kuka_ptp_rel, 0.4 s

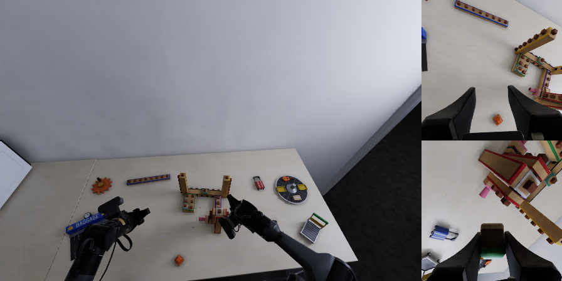R joints 44 84 -65 -20 66 -72, 262 -144 201, 37 -9 -92, 79 56 27, 29. L joints -9 55 -55 1 64 -36, 226 268 271, 54 -6 -84, 36 -88 29, 45. Camera -40 7 971, 69 -4 -72, -3 -100 2

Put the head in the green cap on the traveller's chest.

R: PTP_REL {A1 4.37, A2 1.47, A3 -1.78, A4 -4.81, A5 -0.60, A6 -9.18}
R: GRIP(17.4)
L: GRIP(45.3)
